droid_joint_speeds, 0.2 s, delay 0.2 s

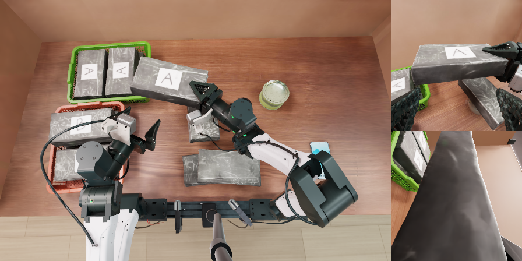R joints 34 91 41 51 -16 -90, 361 46 265, 65 76 1, 0 -1 100, 48. L joints 1 29 34 -17 27 6, 249 188 312, 89 -42 -18, -43 -90 1, 88. Camera 15 26 913, 31 2 -95, 0 -100 -2

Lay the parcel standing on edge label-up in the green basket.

[0.01, 0.01, 0.00, 0.01, 0.03, -0.01, 0.95, 0.00, 0.00, -0.01, 0.02, 0.00, 0.00, 0.00]
